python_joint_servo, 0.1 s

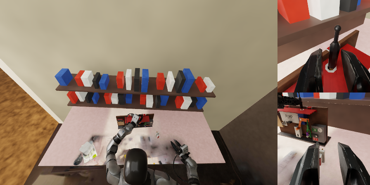R joints 47 -67 -32 -16 79 -18 42, 236 -267 183, 85 53 -4, 53 -85 -1, 24. L joints -68 32 -25 -3 -56 46 14, 428 -11 209, 81 -57 -14, -58 -81 -5, 24. Camera -69 12 1021, 70 1 -72, 4 -100 3
right.servo_j([0.815, -1.178, -0.554, -0.273, 1.383, -0.318, 0.734])
right.gripper.move(0.024)
left.servo_j([-1.182, 0.567, -0.444, -0.045, -0.977, 0.805, 0.249])
left.gripper.move(0.024)

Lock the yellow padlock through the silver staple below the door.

left.servo_j([-1.152, 0.595, -0.415, -0.112, -1.022, 0.843, 0.276])
left.gripper.move(0.025)
